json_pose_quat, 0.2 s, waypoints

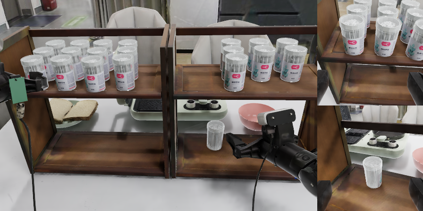R 357 -194 171, 88 41 -22, 41 -91 -6, 83. L 265 301 354, 93 3 -37, 3 -100 1, 83. Camera -249 -31 604, 86 8 -50, 7 -100 -3
{"right": {"position": [0.357, -0.194, 0.171], "rotation": [0.155, -0.766, -0.145, -0.607], "gripper": 0.083}, "left": {"position": [0.265, 0.301, 0.354], "rotation": [0.006, -0.828, -0.015, -0.561], "gripper": 0.083}}

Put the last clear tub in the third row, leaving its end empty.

{"right": {"position": [0.394, -0.191, 0.111], "rotation": [0.231, -0.771, -0.243, -0.541], "gripper": 0.084}, "left": {"rotation": [0.005, -0.828, -0.016, -0.561], "gripper": 0.084}}
